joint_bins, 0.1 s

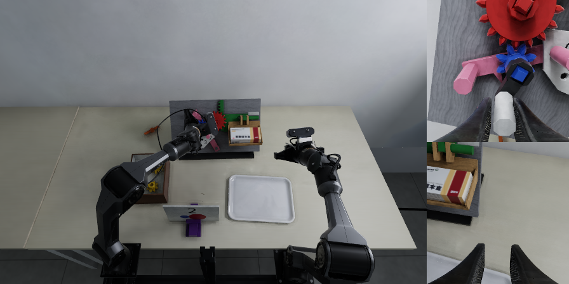R joints 3 73 -52 20 32 -27, 349 -289 238, 69 13 -71, 18 -98 -1, 25. L joints -41 113 -88 50 41 2, 471 70 196, 76 5 -64, -61 -29 -74, 21. Camera -168 -41 1030, 56 3 -83, 4 -100 -1

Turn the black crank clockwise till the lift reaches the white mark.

128 128 128 128 128 128 64 128 128 128 128 128 129 107
